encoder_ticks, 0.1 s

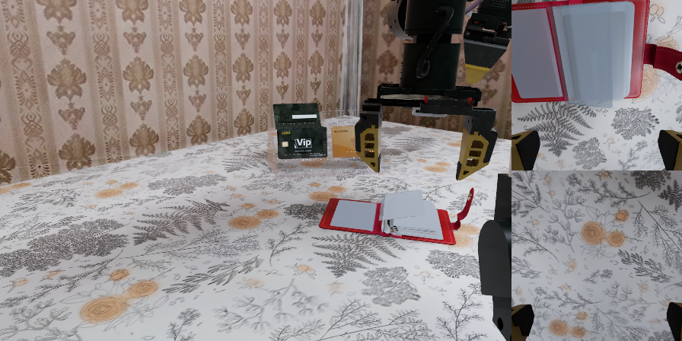R joints 16 81 72 -69 -1 -4, 267 -226 172, 18 7 -98, 34 -94 0, 92. L joints -48 99 73 -64 0 16, 203 81 89, -1 2 -100, -90 -44 0, 85. Camera -8 536 228, 69 -65 -30, -69 -73 0
2233,2975,2866,1263,2035,2005,92,1500,3178,2873,1317,2043,2227,85

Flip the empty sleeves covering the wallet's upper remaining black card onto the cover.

2233,2973,2863,1266,2038,2007,91,1500,3218,2835,1399,2040,2211,86
